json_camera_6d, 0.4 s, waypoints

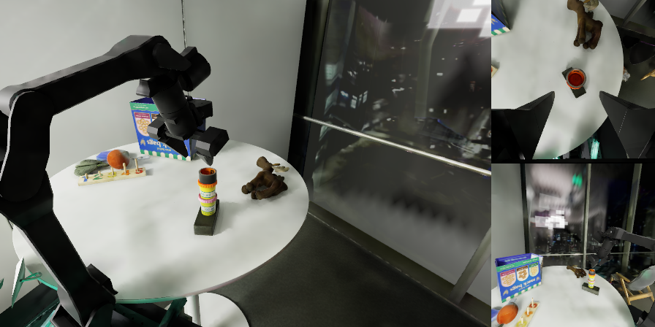R -114 -14 566, 18 67 72, 85 26 -46, 72. Camera 452, 4 -90 -44
{"arm": {"position": [-0.114, -0.014, 0.566], "rotation": [0.497, -0.693, 0.522, 0.849, 0.265, -0.457], "gripper": 0.072}}

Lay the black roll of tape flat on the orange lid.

{"done": true}
